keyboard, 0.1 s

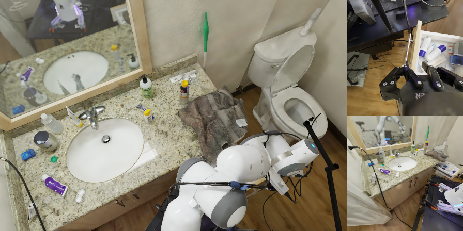R 409 1117 200, -31 92 -23, -58 1 81, 50. Camera 1143, -1 89 46, 100 1 0

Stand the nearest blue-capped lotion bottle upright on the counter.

> a17 f11 w3 k2 e4 x1
